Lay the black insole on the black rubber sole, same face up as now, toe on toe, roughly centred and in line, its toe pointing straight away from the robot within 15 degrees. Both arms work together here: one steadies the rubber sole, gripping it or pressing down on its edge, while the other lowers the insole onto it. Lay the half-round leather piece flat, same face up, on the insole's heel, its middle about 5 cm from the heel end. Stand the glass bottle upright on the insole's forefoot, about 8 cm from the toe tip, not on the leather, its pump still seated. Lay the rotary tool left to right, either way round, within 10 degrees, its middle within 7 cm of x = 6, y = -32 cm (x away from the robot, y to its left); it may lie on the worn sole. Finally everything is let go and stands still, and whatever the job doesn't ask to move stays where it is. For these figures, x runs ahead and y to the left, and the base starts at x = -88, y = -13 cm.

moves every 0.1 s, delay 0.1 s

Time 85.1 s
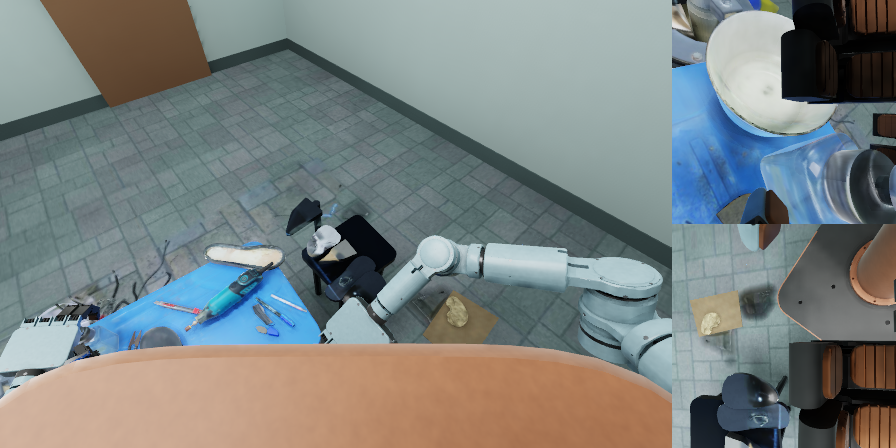C552 R517668291552582525583445508109e596594295 L343687306479598496448493585084e343599236 E500552

hold
L500500500500500500460
L500500500500500500460
L500500500500500500485
L500500500500500500487
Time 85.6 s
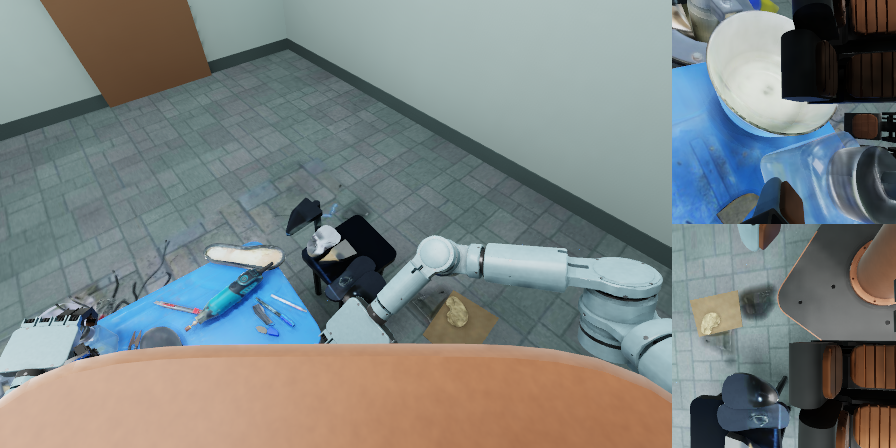C552 R517668291552582525583445508109e596594295 L343687306479598495448493585050e343599236 E500552

L500500501500500500490
L500500500500500500490
L500500500500500500490
L500496500
L500492500
L499489500
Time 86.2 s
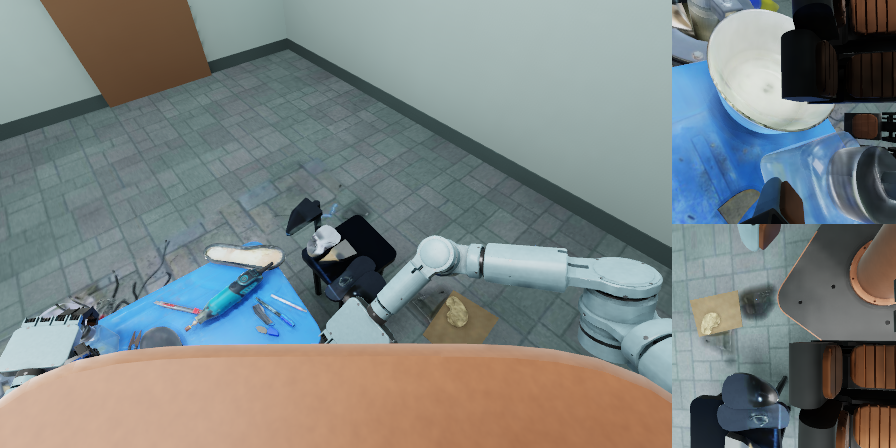C552 R517668291552582525583445508109e596594295 L344686306479598495448493585050e342597236 E500552

L500488500
L500487500
L500486500
L499486500
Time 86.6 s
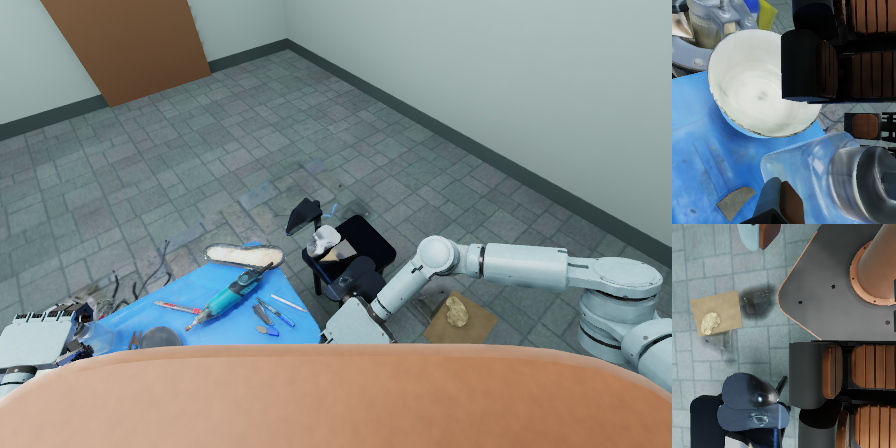C552 R517668291552582525583445508109e596594295 L344680306479598495448493585050e339592236 E500552

L500487500
L500487500
L500493500
hold
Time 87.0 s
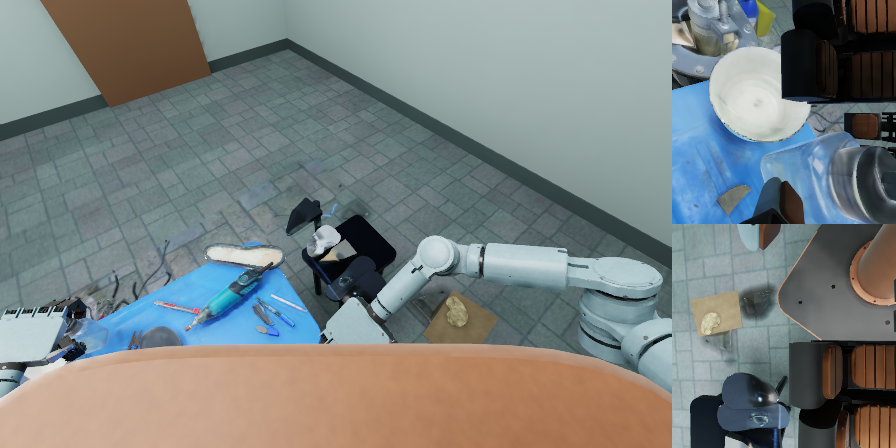C552 R517668291552582525583445508109e596594295 L344675306479598495448493585050e337589237 E500552

hold
hold
L509502498e502504500
L533506494e509516502
L561509490501499499490e517529506
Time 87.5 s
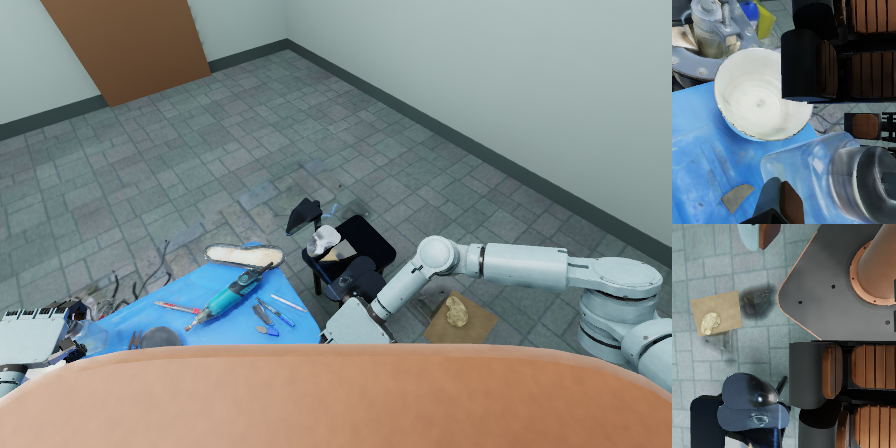C552 R517668291552582525583445508109e596594295 L349676304477597495448492585050e339592238 E500552

L577506490e525537510
L579500491e527535514
L568495491499501498490e525528515
L543495495e516516511
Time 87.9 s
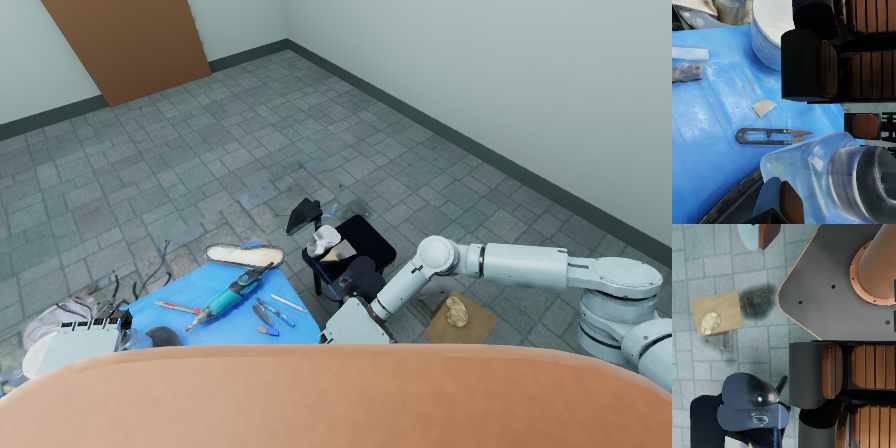C552 R517668291552582525583445508109e596594295 L380676299478597495447493585050e347604241 E500552

L517498499e507507504
L504500500
hold
hold
